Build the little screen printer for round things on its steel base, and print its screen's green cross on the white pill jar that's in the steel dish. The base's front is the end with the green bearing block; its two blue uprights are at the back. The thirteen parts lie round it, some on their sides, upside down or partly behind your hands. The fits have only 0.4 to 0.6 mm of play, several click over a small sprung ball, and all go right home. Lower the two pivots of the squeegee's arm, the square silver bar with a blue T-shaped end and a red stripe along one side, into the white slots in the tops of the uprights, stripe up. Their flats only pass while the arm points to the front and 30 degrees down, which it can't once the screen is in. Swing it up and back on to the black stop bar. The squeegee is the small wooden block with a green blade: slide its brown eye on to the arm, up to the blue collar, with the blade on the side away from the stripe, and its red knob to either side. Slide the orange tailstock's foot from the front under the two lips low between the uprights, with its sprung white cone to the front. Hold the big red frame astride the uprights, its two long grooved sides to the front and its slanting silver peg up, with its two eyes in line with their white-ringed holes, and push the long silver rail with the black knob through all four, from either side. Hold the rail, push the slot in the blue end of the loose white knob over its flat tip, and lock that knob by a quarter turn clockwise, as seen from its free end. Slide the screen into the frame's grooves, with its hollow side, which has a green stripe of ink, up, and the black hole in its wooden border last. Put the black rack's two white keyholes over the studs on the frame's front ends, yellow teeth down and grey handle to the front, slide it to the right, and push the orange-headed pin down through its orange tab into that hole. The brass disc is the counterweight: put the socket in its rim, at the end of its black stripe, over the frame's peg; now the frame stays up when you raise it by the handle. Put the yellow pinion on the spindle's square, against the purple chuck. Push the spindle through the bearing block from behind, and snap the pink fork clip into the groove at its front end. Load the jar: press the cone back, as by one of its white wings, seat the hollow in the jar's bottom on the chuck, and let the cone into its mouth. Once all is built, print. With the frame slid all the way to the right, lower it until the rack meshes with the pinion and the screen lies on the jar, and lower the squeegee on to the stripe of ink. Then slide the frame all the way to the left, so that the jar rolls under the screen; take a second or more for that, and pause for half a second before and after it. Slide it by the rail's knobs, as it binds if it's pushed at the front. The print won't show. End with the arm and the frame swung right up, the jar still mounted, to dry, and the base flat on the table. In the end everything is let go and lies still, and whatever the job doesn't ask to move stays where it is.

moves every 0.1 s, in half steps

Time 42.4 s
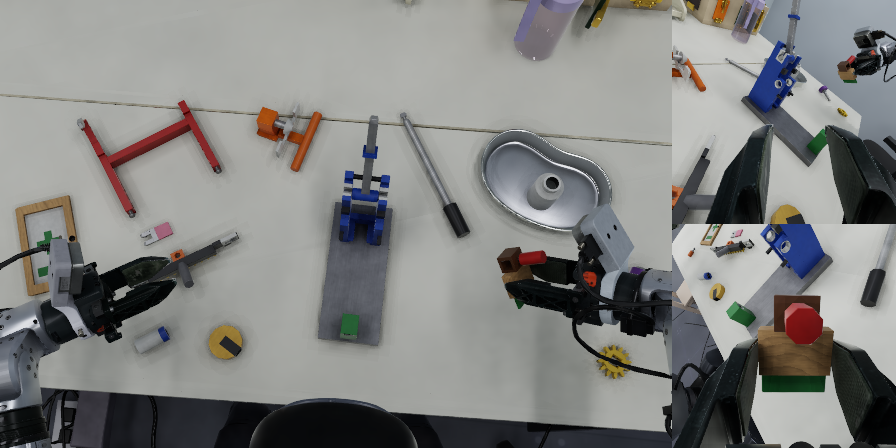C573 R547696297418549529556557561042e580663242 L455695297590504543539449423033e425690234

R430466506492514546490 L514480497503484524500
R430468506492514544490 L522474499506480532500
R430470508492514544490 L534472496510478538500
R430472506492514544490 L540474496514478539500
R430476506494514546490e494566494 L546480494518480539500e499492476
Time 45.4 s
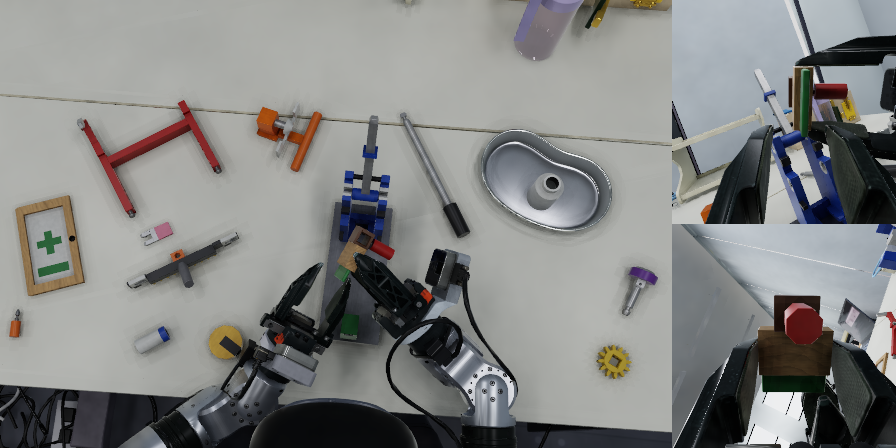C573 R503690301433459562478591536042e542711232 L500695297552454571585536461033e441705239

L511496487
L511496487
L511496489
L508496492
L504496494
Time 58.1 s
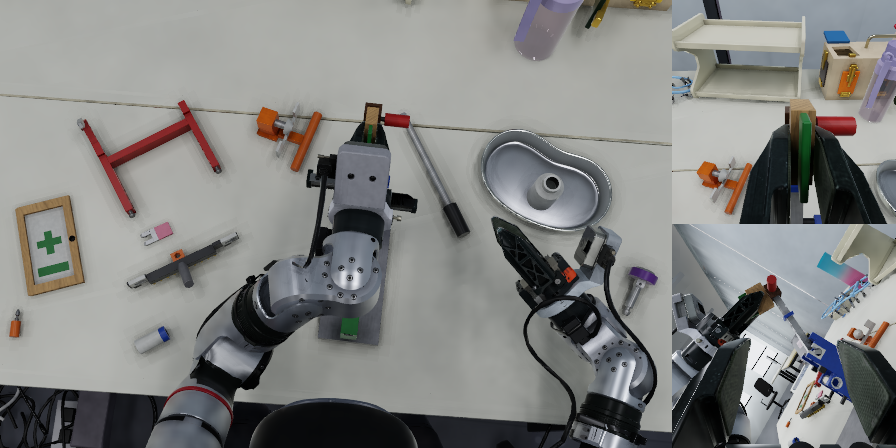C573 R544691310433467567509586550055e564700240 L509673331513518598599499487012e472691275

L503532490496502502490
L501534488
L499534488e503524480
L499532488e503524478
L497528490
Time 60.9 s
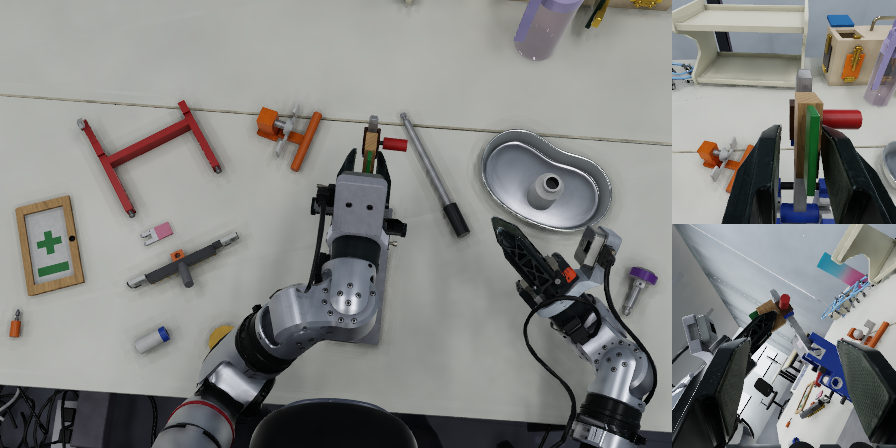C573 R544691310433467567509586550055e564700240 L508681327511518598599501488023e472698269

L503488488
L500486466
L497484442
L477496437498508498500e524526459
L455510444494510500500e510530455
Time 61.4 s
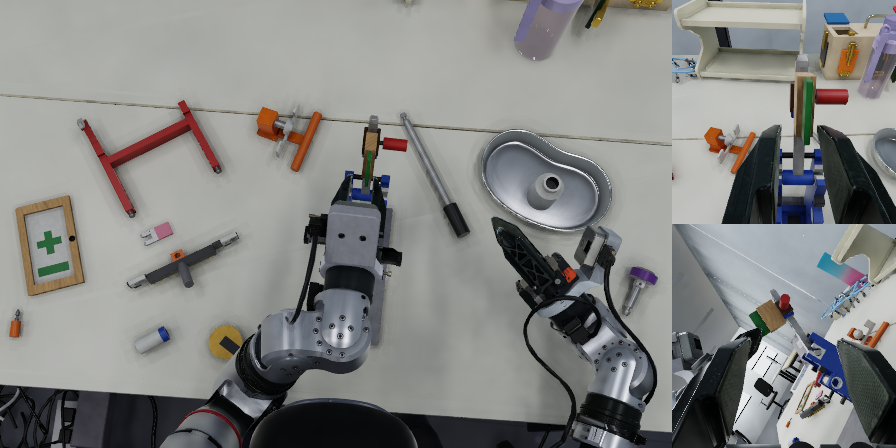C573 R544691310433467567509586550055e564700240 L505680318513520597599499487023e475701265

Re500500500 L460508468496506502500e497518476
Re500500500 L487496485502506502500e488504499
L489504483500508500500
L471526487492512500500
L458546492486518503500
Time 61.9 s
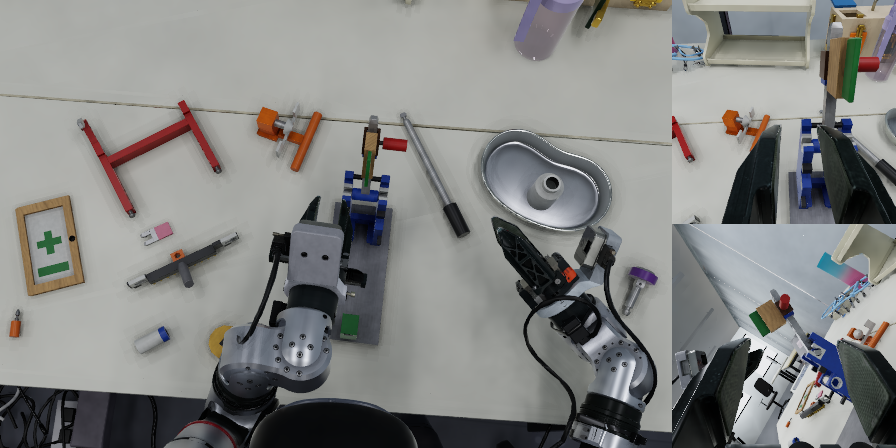C573 R544691310433467567509586550055e564700240 L497684314515525596599501484023e471704261

L456550500486518503500
L466554510486518501500e401506485
L473558519486518499500e399496485
L479558525486516499500
L486558533488514497500
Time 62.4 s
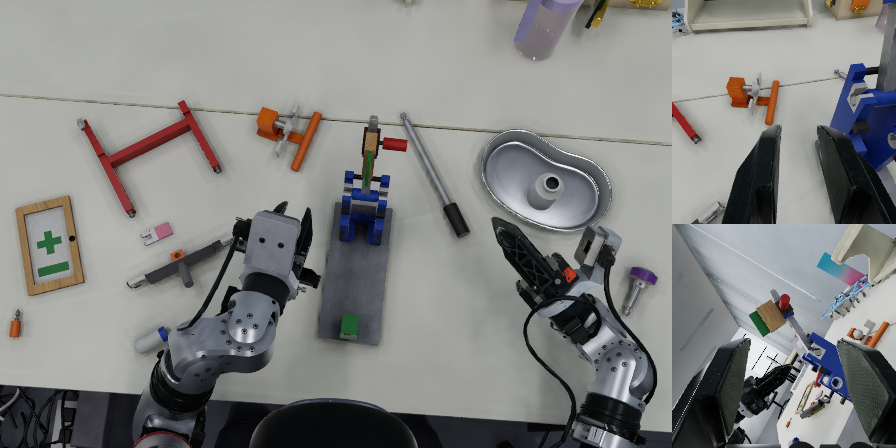C573 R544691310433467567509586550055e564700240 L489697317524536590596502473023e453705257

L484560541490512499500
L484560543490510501500
L488560547492508500496
L491558551492508500500
L493552550494506500500
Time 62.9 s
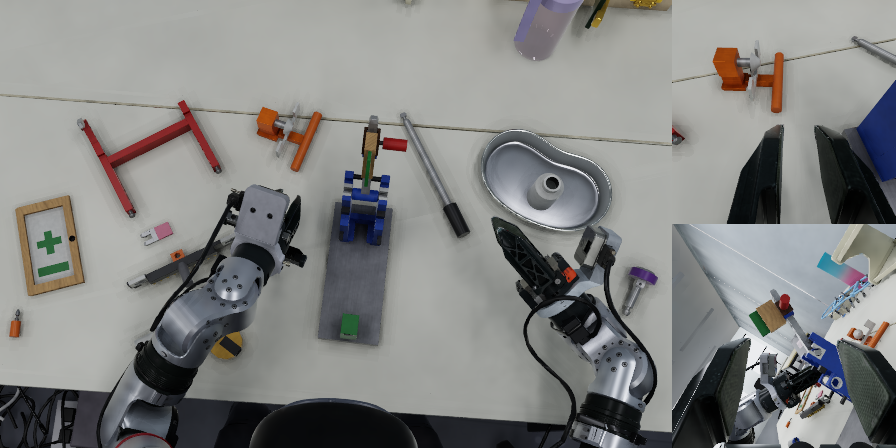C573 R544691310433467567509586550055e564700240 L486713327531546583594500465019e445703257

L494532536
L496524532
L498518532
L500516534504502500500
L501512528
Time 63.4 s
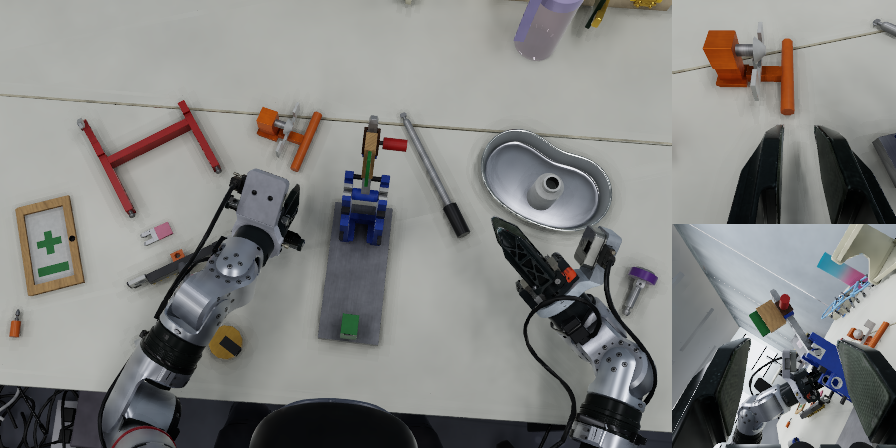C573 R544691310433467567509586550055e564700240 L485721333532548582593500464019e446701260

L501506524
L501502520
L503500518
L503498518
L503498518
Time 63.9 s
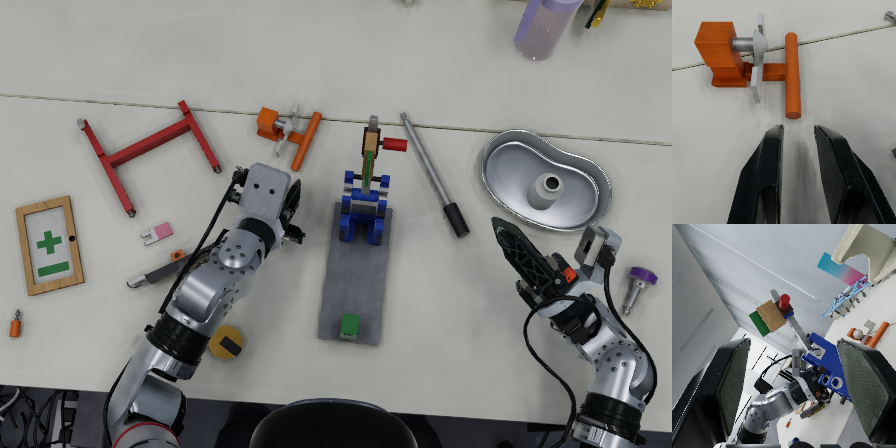C573 R544691310433467567509586550055e564700240 L485725336532549581593500464019e448701261

L503496518
L503492514
L503488510
L502486508
L502484508
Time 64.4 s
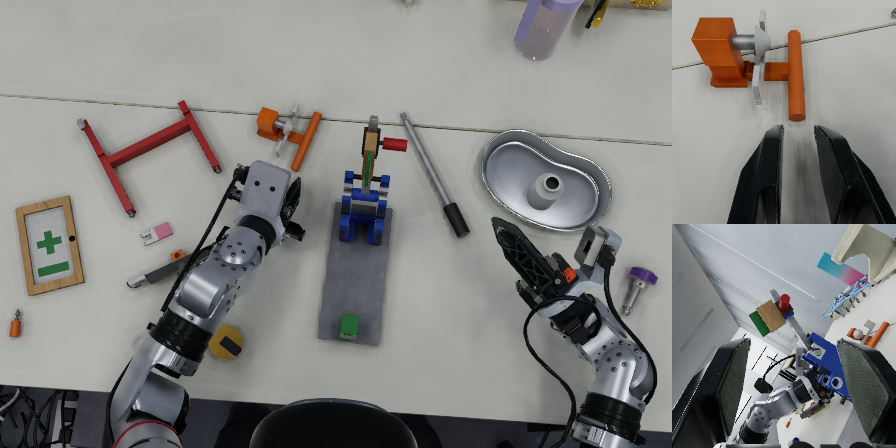C573 R544691310433467567509586550055e564700240 L485726337532549582593500464019e448701262

L502484508
L500488504
L500492504
L498494502
L498496502
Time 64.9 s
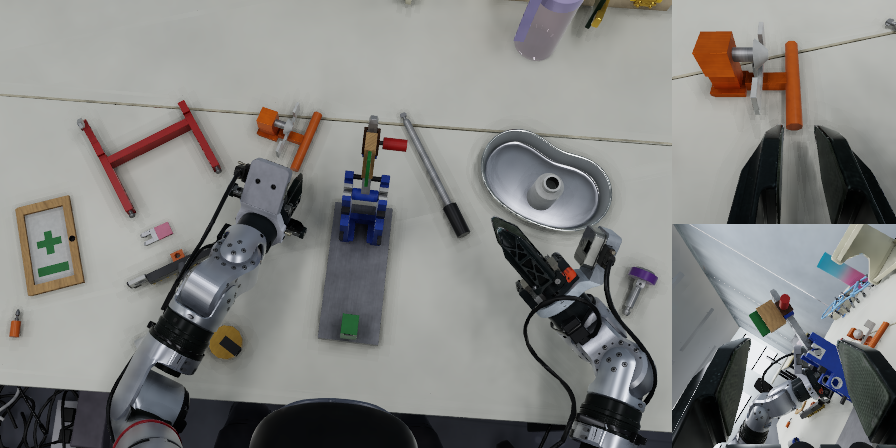C573 R544691310433467567509586550055e564700240 L486724338533547582593500463019e448701262

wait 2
L503506514
L507514526
L510524536
L514532533
L509528526
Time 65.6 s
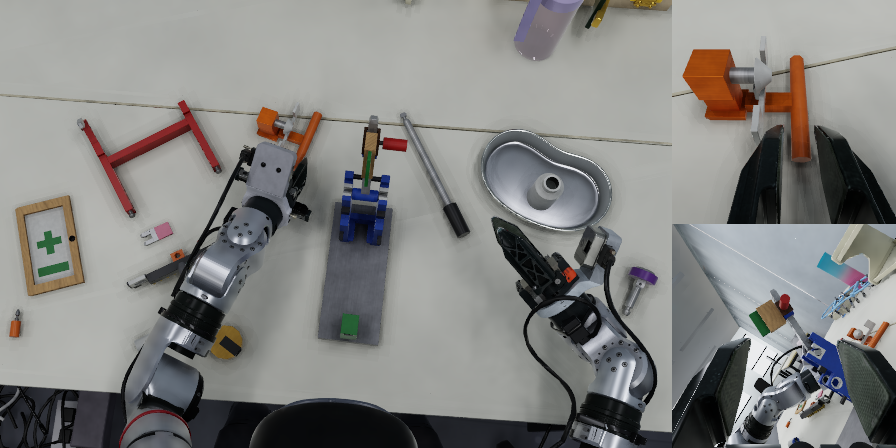C573 R544691310433467567509586550055e564700240 L487726344532546583593500464019e453699267

L507524518
L506516510
L508512508
L508510504
L508508502
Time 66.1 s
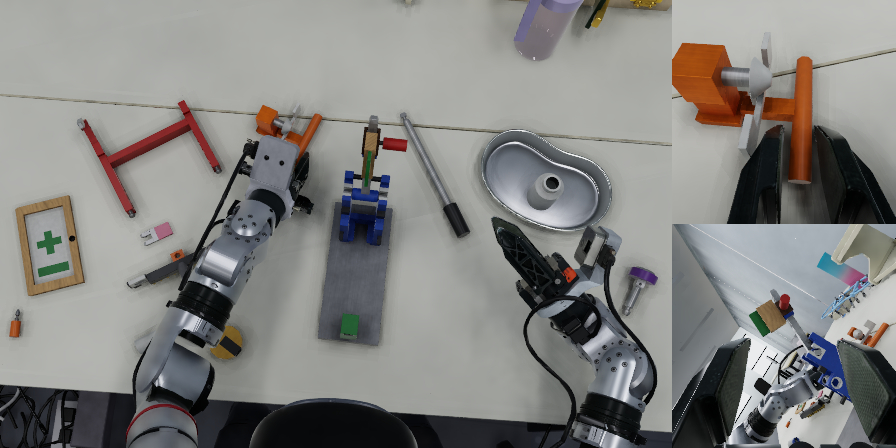C573 R544691310433467567509586550055e564700240 L487729347532546583593500464019e455698269

L506506500
L508504498
L508502498498502500481
L508502498498500500481
L508502498498500500489
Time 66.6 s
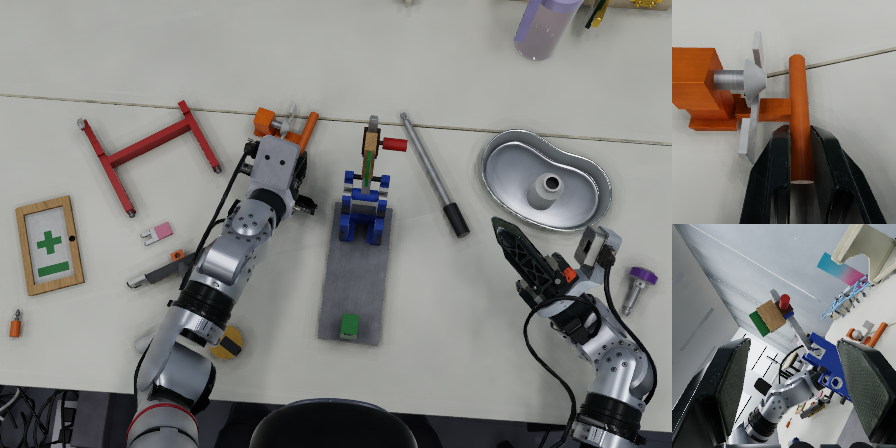C573 R544691310433467567509586550055e564700240 L488729347532547583593500464012e456698269

L508502498500502500489
L506502498500502500489
L504494498
L502486498
L502464498
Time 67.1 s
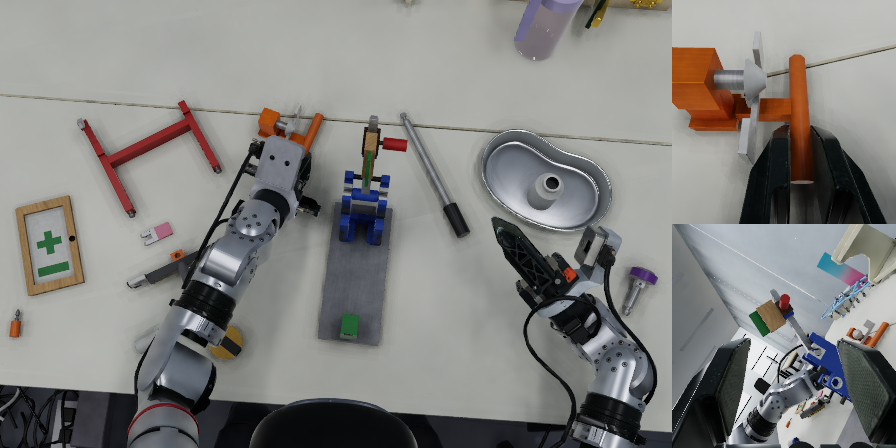C573 R544691310433467567509586550055e564700240 L489728346533547582593500463012e456698269

L496446500
L494458502
L496474504
L496488506
L494490506
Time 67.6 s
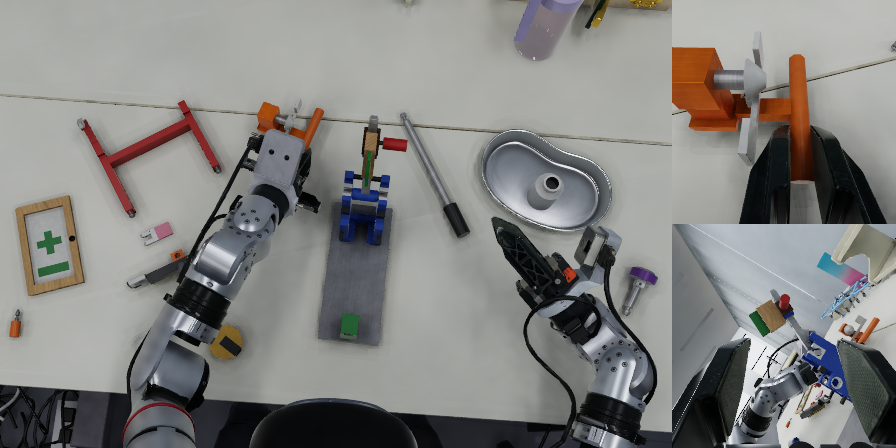C573 R544691310433467567509586550055e564700240 L489723346533548582593501462012e454697269

L494490506
L494490506
L494492504
L496494502
L498496502
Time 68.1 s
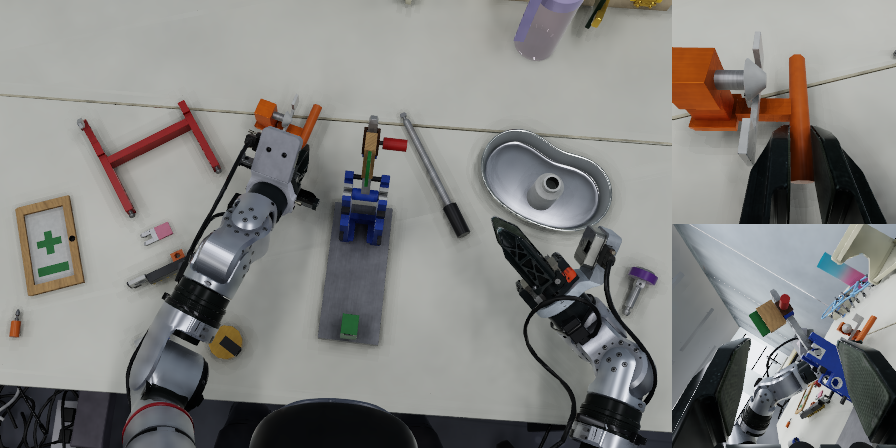C573 R544691310433467567509586550055e564700240 L489722347532547582593500463012e453697269

hold
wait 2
L499484488498506496490
L499466478498512492490
L501446446493522482490
L504440420487528475490
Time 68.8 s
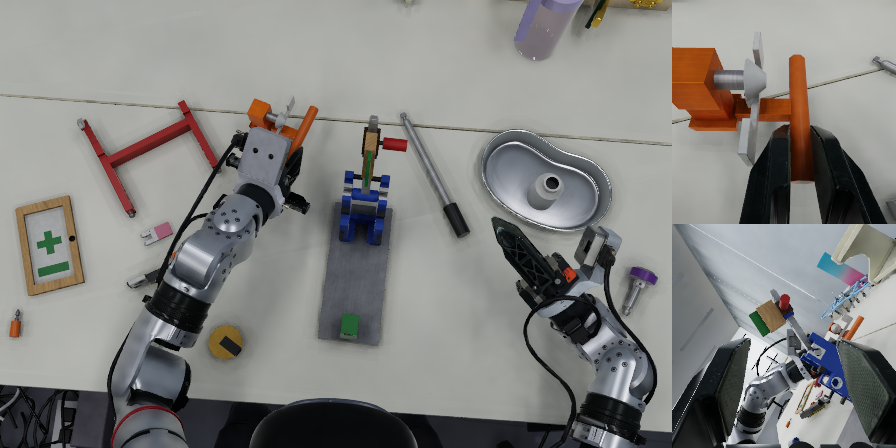C573 R544691310433467567509586550055e564700240 L487715342540546579590494458012e448696267

L505436406484530469490
L509436403484530465490
L505446408484526467490
L504454414484524469490
L503466436489520477490
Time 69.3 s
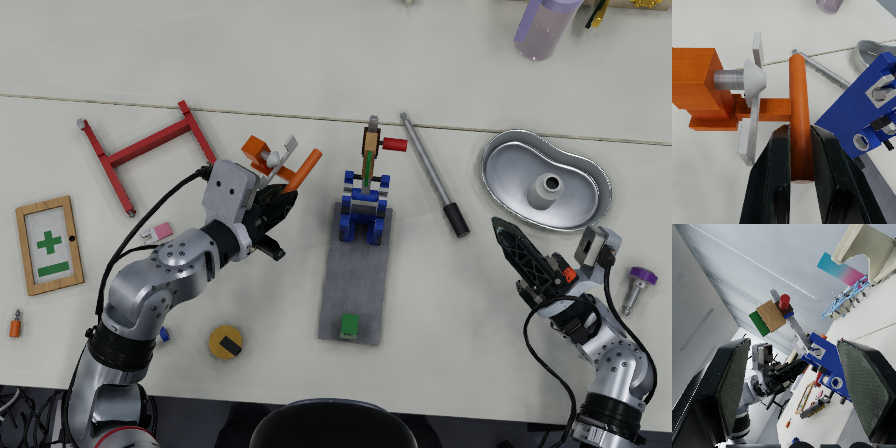C573 R544691310433467567509586550055e564700240 L487705324562543566578471445012e438696260

L501472436491520476490
L496474428491522472490
L497480440493518478490
L499480440497522478490
L500482430497526474490
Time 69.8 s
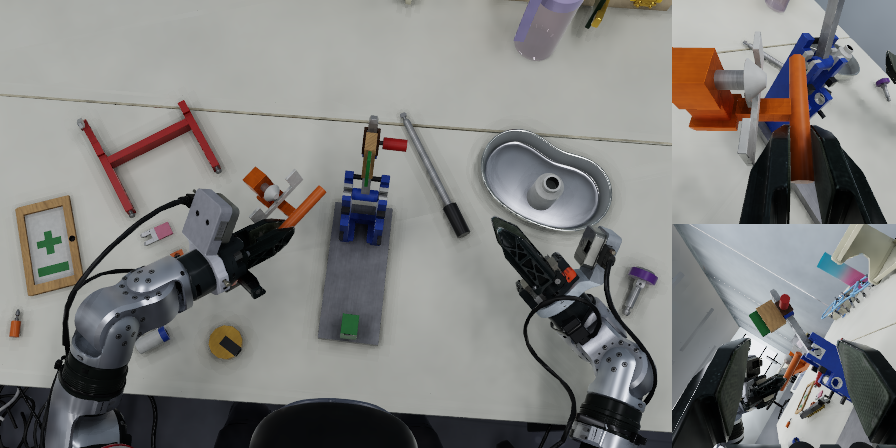C573 R544691310433467567509586550055e564700240 L487699309579533552561455435012e433696251

L497490446497520480490
L501488448505524482490
L503494440509530484490
L503510438515532489490
L505514448520534493490
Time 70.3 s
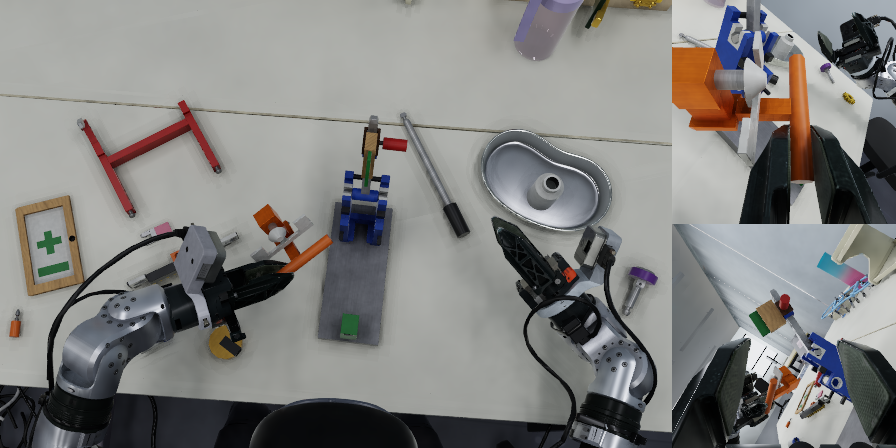C573 R544691310433467567509586550055e564700240 L488697297592519534539454420012e430696243

L512524457522534501490
L512536465522534507490
L515544473523532513490
L515546479523532515490
L517548485523530519490
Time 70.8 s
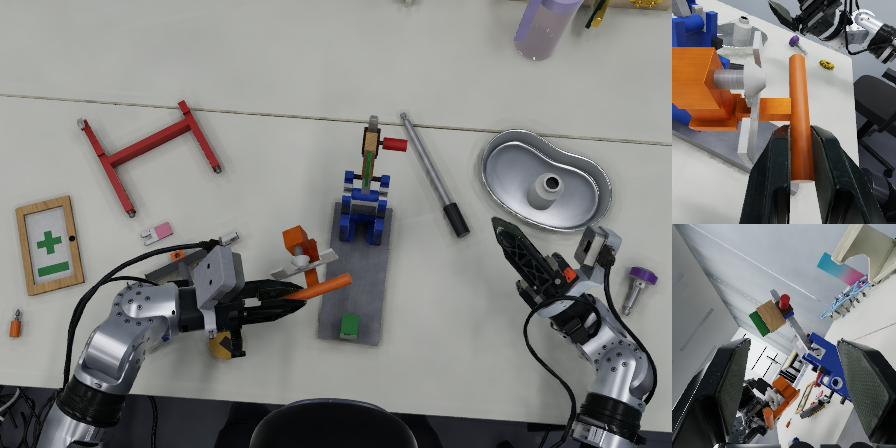C573 R544691310433467567509586550055e564700240 L492703291597519513518473405012e431696244

L517552489521530521490
L522554495519528523490
L524556497519528523490
L526560501517528525490
L526564505515528525490
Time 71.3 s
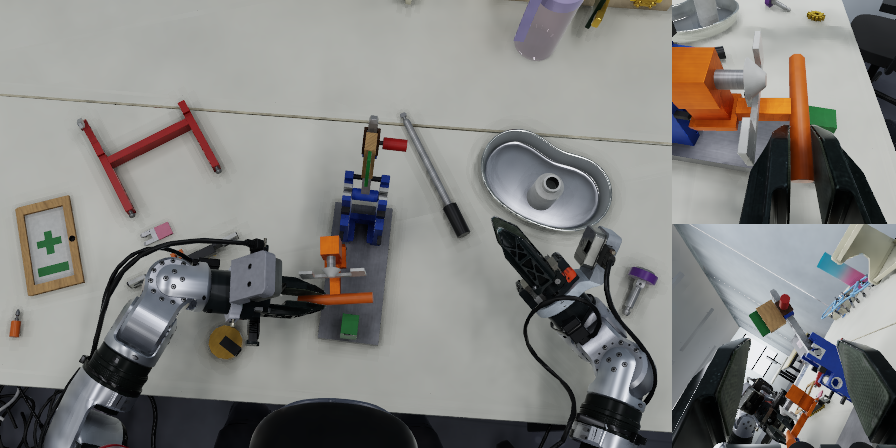C573 R544691310433467567509586550055e564700240 L498711292594535497499494400012e434696253

L522564507511522523490
L516560505507514518490
L510550503503510514490
L510540503503508510490
L508532502503506510490
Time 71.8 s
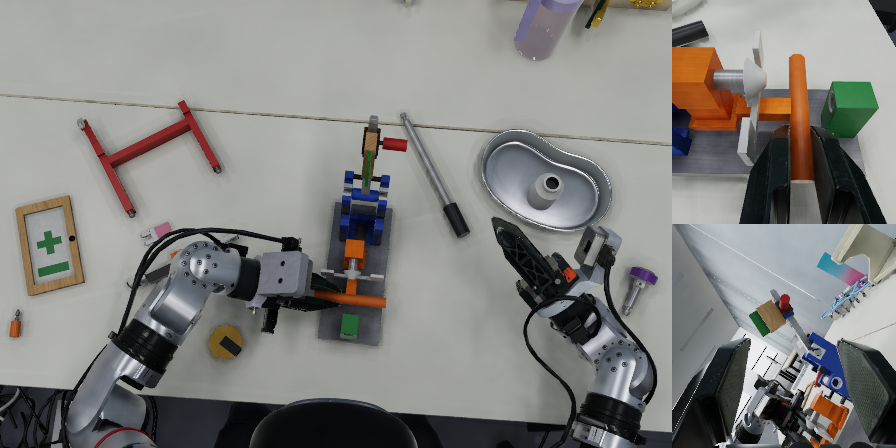C573 R544691310433467567509586550055e564700240 L501721294588545490488501401012e439697259

L506526500500504506490
L502522500
L502520500
L500518500
L500516500
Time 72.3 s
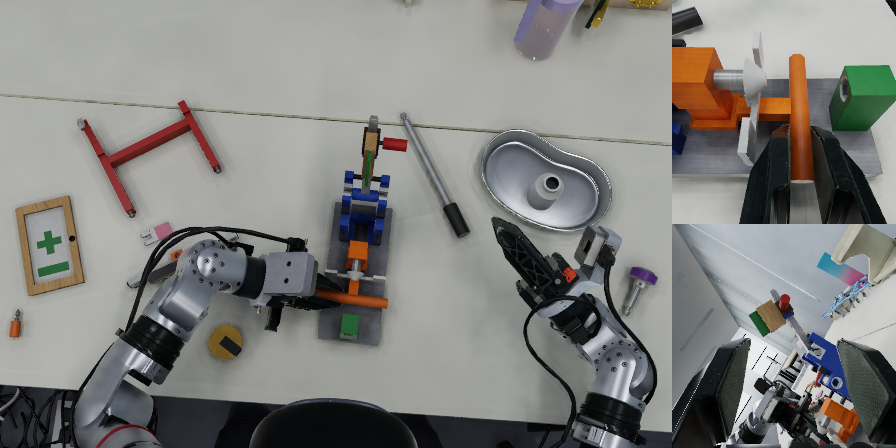C573 R544691310433467567509586550055e564700240 L502724295587547489487501401012e440698260

L500514502
L502510504
L502508502
L502508498
L500508496
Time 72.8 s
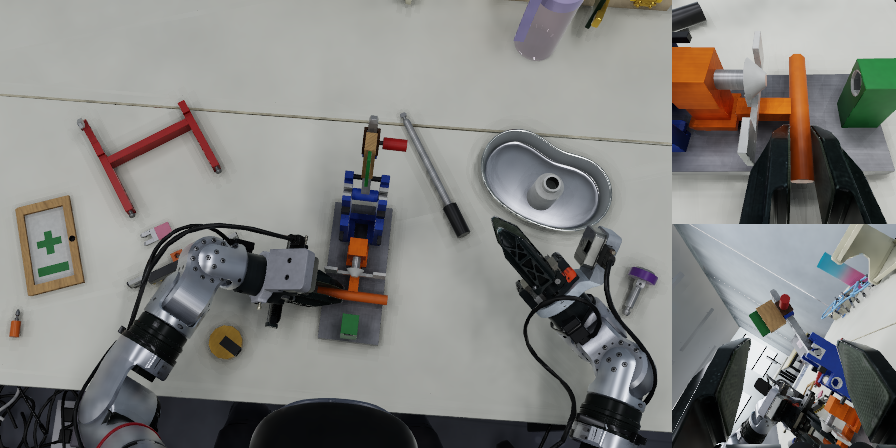C573 R544691310433467567509586550055e564700240 L502725296587547489487501401012e441698261

L502506496
L502506496
L502504496
L500504496
L500504498
hold
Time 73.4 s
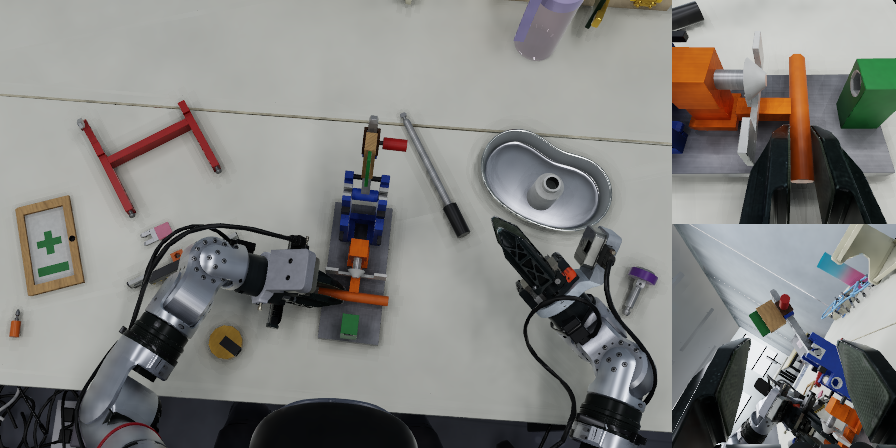C573 R544691310433467567509586550055e564700240 L502725296587547489487501401012e442698261

hold
hold
hold
L500502498500498502490
hold
L500500502
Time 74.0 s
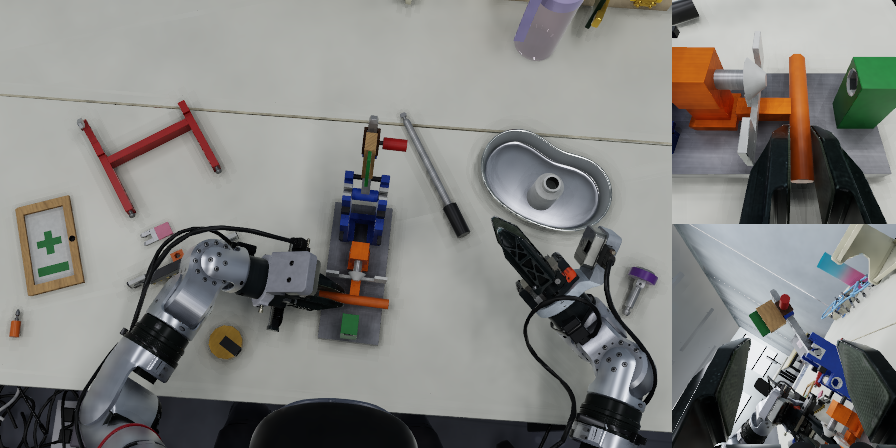C573 R544691310433467567509586550055e564700240 L502726295587547488487500401012e442698260

L498500508
L499502510
L501500510
L500500506
hold
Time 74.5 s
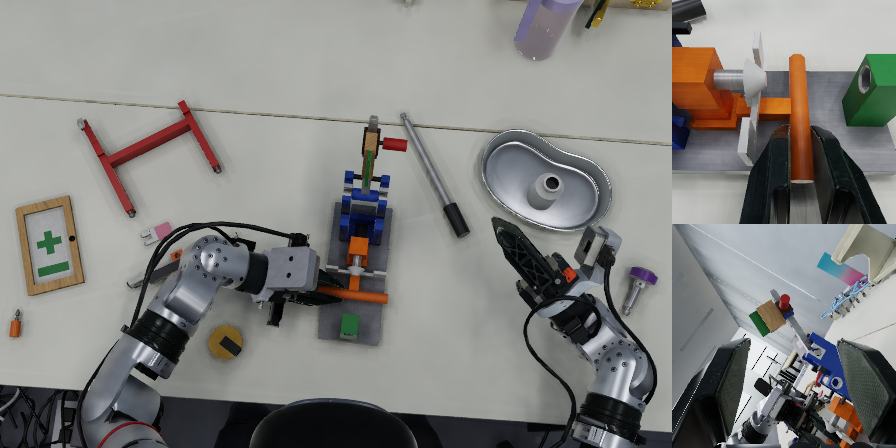C573 R544691310433467567509586550055e564700240 L502726296587548489488500401012e442698261

L500500506
L501500510
L501500510
L502500508
L500500506
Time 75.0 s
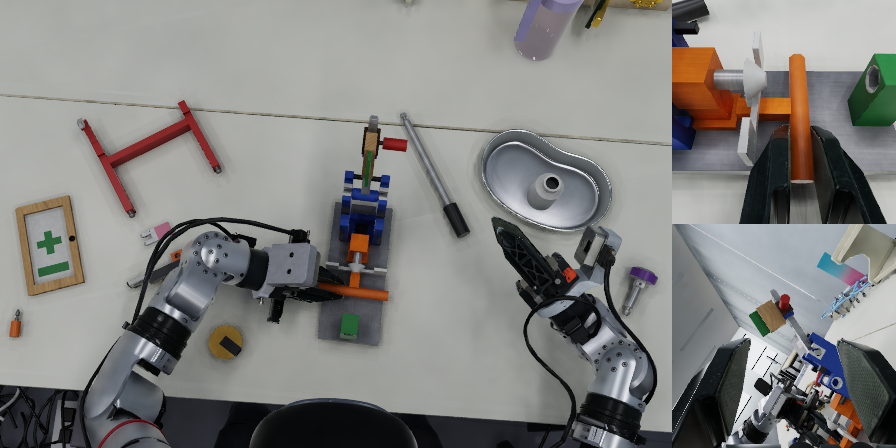C573 R544691310433467567509586550055e564700240 L502726298587548489487500401012e443698262

L500500504
hold
hold
L500498508
L501498514500496502490
L501496524
